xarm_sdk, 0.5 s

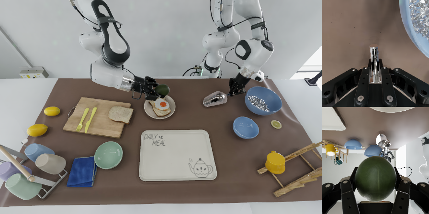R 454 -6 203, -6 88 -47, -100 -7 -1, 62. L 341 447 51, 4 -14 -99, 96 28 0, 17. Camera 981 -35 795, -59 3 -81, 3 100 1
right.set_servo_cartesian([454.1, -6.4, 203.2, -178.6, 62.0, -84.6])
right.set_gripper_position(603)
left.set_servo_cartesian([341.2, 447.2, 50.8, -179.9, 8.2, 106.2])
left.set_gripper_position(166)

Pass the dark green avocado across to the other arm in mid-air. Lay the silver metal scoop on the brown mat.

right.set_servo_cartesian([477.0, 81.0, 214.5, -179.9, 68.1, -84.8])
right.set_gripper_position(218)
left.set_servo_cartesian([344.9, 438.7, 38.6, -180.2, 10.0, 105.0])
left.set_gripper_position(4)
